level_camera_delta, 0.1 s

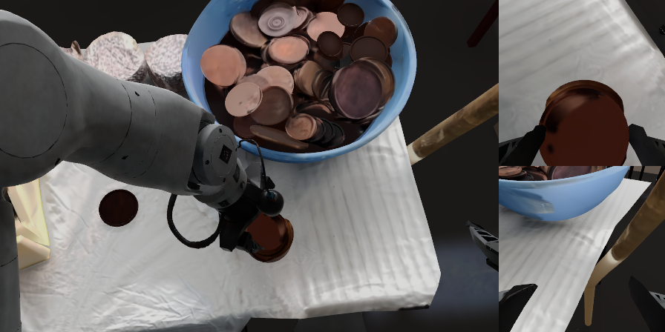R 374 652 202, -41 60 68, 86 2 50, 82. L 29 741 201, 40 91 -14, -33 0 -94, 70. Camera 812, 0 92 39, 100 0 0

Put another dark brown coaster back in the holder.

L501501498500501500485
